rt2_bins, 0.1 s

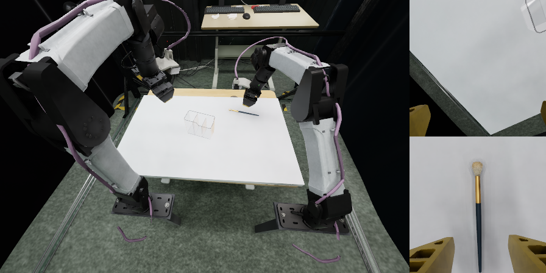R 483 -103 80, 7 28 -96, 98 -20 1, 45. L 333 255 246, 21 12 -97, -63 -75 -23, 93. Camera -87 34 563, 58 8 -81, 8 -100 -4

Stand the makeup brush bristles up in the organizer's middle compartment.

0 128 128 127 128 129 128 132 120 140 137 116 120 151 0
